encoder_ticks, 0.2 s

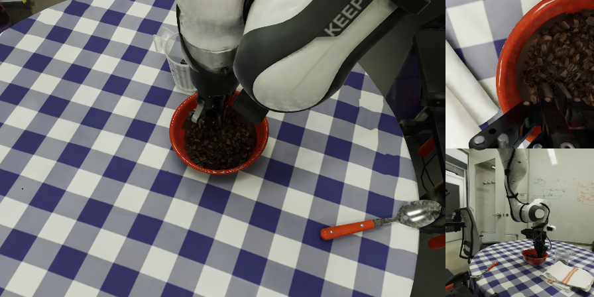R joints -2 34 -3 -119 2 155 22, 582 -52 35, 1 0 -100, 45 89 0, 7. Camera 543 278 564, 4 -46 -89, -100 -8 0
2022,2440,2016,694,2067,3808,2296,7

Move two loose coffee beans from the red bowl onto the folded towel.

2013,2306,2003,653,2056,3707,2281,0
